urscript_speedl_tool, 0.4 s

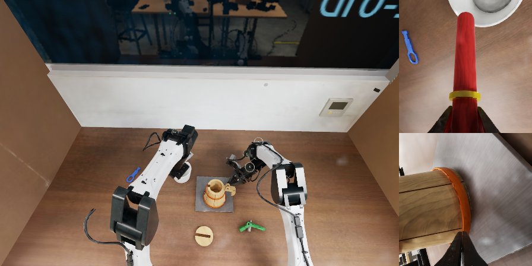R 144 848 433, -76 55 -36, 45 83 31, 0. L -115 703 411, -32 94 13, 77 34 -53, 18. Camera 889, 1 75 66, 100 -1 0

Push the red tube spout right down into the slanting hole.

speedl(in_tool([0.000, 0.000, 0.000, 0.00, 0.00, 0.00]), a=5) # right
rq_move(255) # right
speedl(in_tool([0.013, 0.028, -0.010, -0.08, 0.12, 0.70]), a=5) # left
rq_move(255) # left
